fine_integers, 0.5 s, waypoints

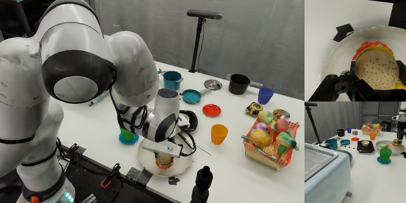R 348 -256 80, -1 0 -100, -17 99 0, 65. Camera -200 -504 891, 67 37 -64, 49 -87 0
34760,-25607,7950,2615,-31212,32,6470

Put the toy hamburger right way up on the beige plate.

35644,-26012,5250,2437,-31307,-53,2480
